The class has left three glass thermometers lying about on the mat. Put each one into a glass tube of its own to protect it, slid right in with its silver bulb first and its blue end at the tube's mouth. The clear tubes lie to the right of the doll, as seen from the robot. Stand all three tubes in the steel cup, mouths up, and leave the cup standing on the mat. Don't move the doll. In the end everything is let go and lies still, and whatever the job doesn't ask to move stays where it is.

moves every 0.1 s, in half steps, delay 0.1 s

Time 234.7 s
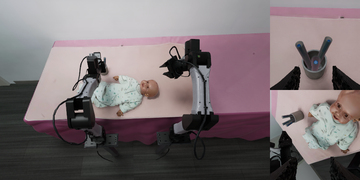C559 R537653372443573538544566439042 L439683412492547588600501508041

L504476450494498498500
L498492468494496498500
L498506478492496497500
L499508480492496497500
L501506480492496497500
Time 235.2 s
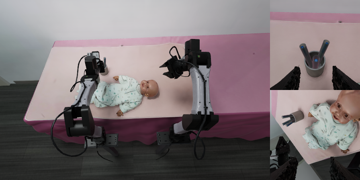C559 R537653372443573538544566439042 L439677408492545589600501509041

L501508480492498497500
L499506480492496497500
L499506480492496497500
L501504482494498498500
L501498486
L501494492
L500498496
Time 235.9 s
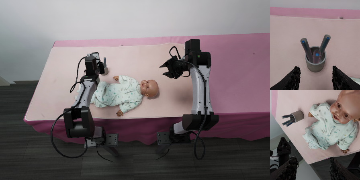C559 R537653372443573538544566439042 L439678405491548587600500510041

hold
hold
hold
hold
hold
